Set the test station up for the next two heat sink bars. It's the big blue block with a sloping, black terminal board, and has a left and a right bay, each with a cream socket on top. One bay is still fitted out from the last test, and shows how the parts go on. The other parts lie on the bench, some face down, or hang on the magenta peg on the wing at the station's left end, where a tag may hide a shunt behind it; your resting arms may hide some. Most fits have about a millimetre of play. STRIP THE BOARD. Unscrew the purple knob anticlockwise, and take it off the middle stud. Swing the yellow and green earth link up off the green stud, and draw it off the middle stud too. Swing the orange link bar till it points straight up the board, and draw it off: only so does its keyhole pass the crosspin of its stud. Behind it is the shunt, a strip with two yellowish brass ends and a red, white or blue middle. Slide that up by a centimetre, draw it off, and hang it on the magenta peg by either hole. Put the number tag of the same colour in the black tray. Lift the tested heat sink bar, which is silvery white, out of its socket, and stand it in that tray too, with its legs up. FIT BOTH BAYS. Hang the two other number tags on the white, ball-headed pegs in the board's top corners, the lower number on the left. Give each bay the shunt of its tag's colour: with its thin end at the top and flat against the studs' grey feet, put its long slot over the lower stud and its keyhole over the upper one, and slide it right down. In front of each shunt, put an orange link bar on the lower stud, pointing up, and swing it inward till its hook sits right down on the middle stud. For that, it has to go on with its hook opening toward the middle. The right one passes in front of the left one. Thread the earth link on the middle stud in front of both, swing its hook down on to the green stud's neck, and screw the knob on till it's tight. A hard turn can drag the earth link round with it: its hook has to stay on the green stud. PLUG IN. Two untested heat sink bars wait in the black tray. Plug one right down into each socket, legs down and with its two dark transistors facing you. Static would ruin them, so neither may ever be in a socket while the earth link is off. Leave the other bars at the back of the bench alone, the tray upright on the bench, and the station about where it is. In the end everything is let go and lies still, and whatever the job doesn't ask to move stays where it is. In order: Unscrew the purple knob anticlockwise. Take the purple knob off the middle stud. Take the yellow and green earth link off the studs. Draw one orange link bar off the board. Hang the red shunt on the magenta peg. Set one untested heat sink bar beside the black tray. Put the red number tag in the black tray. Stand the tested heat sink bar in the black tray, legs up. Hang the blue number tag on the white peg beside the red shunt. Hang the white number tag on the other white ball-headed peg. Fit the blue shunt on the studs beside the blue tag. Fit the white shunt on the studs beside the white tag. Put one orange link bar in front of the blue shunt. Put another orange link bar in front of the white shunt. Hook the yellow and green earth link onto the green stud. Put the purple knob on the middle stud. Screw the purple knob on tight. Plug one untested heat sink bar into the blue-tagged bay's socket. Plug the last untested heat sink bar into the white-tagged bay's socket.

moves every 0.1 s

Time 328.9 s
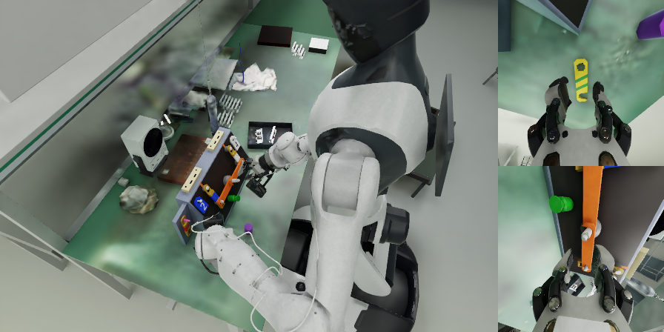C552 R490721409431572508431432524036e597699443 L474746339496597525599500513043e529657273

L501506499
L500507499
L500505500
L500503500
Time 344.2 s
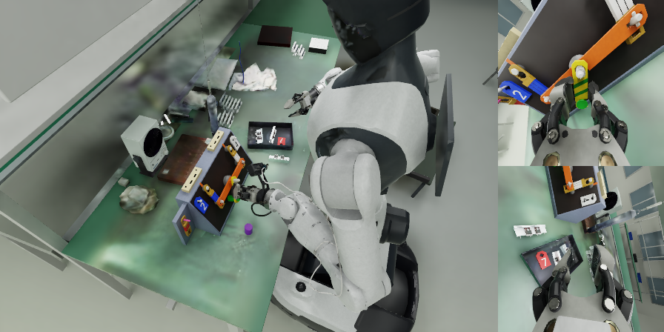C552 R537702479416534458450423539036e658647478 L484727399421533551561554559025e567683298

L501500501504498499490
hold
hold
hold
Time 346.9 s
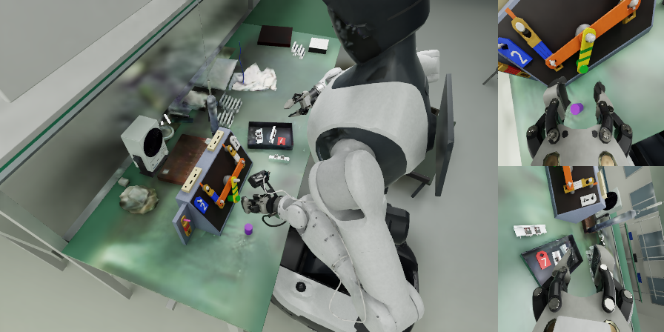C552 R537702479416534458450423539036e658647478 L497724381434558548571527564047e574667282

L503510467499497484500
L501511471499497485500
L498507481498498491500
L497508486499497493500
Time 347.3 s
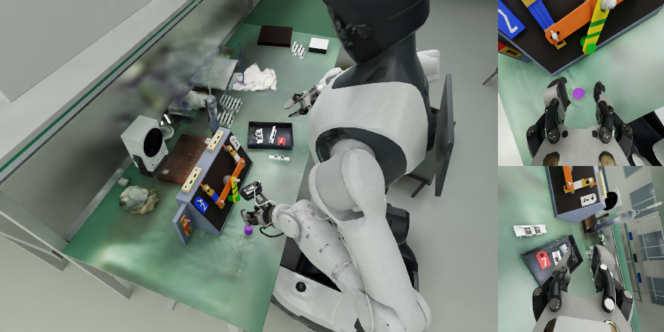C552 R537702479416534458450423539036e658647478 L498728371445570546573514567047e573662277

L498511487499497491500
L498511486498497491500
L497507490499498494500
L496507494499498495500
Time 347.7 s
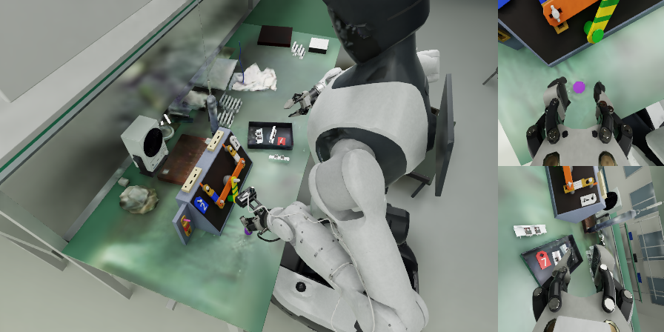C552 R537702479416534458450423539036e658647478 L498732367452577543572506570047e572662277

L496508495498498495500
L496506497499498496500
L497506497500498496500e501507506
L497506497499498496500
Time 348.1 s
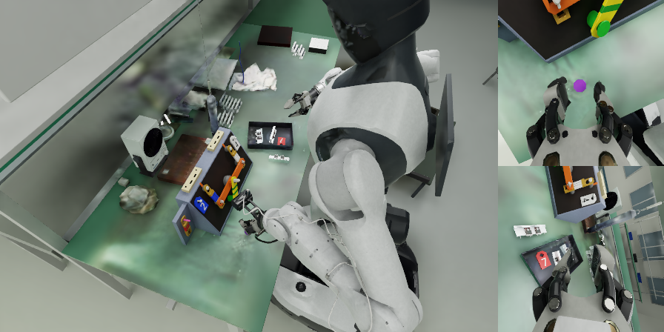C552 R537702479416534458450423539036e658647478 L497734366457580541570502571047e571665279

L496506497499497496500
L496505498500498497500
L497503498
L499502498
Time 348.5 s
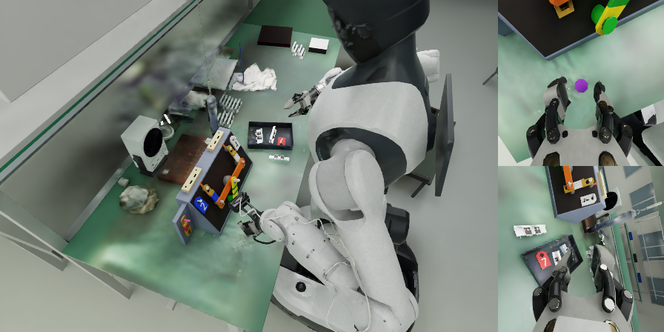C552 R537702479416534458450423539036e658647478 L496736366459582540569500572047e570666280

L499501499
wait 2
L499505499499502499500
L500509500499505499500
L499511499499506500500
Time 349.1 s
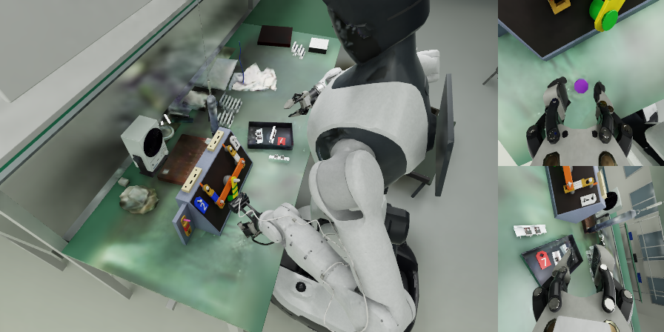C552 R537702479416534458450423539036e658647478 L496738366461583541572500569047e569667280

L499511499500507500500
L500511499500504500500
L499511498
L500511500
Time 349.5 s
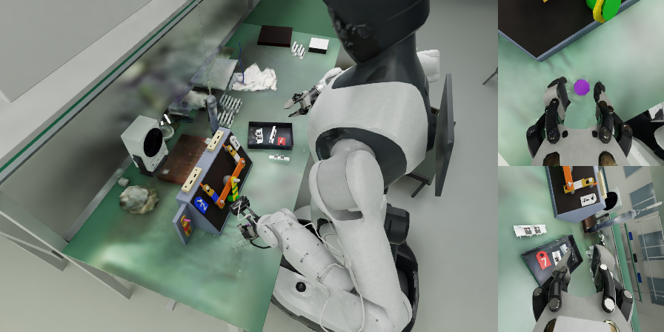C552 R537702479416534458450423539036e658647478 L496743365463583543575500566047e567667279

L500509500
L500507500
L500506500
L500506501
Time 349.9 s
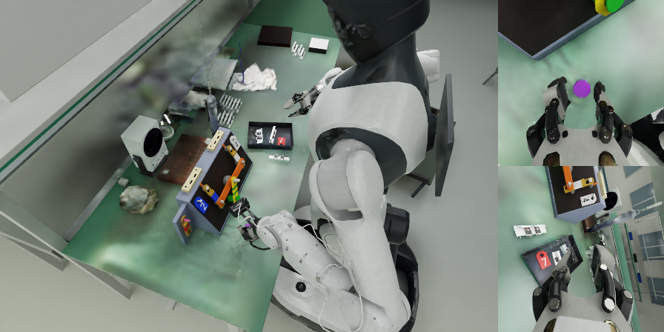C552 R537702479416534458450423539036e658647478 L496745365463583542575500566047e567668280

L500506501
L500505500
L499503500500500500460
L499501500500500500460
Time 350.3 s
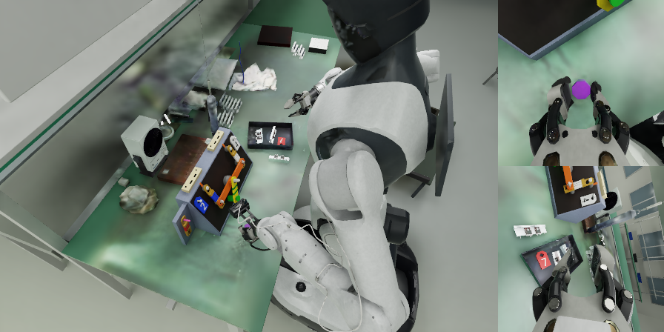C552 R537702479416534458450423539036e658647478 L496747365463583542575500566033e567669280

L500500501500500500466
L500500500500500500469
L500500500500500500469
L500500500500500501469
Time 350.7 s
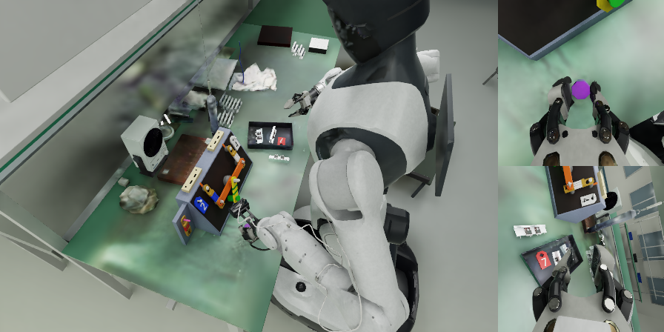C552 R537702479416534458450423539036e658647478 L496747366463583543575500566032e567669281

hold
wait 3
L500497500
L500494500
L500487500
